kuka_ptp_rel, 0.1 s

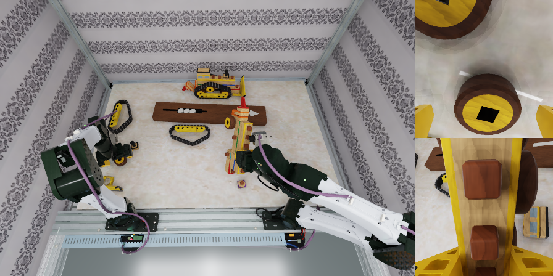R joints 54 47 43 -35 20 41, 200 -122 201, 70 39 -60, 22 -92 -34, 31. L joints 25 96 56 -50 1 1, 257 408 26, 0 0 -100, 36 -93 0, 84. Camera -102 2 848, 49 1 -87, -1 -100 -1

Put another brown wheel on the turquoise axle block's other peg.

R: GRIP(0.0)
L: PTP_REL {A1 -0.06, A2 0.21, A3 -0.50, A4 0.84, A5 -0.02, A6 -0.07}
L: GRIP(84.8)
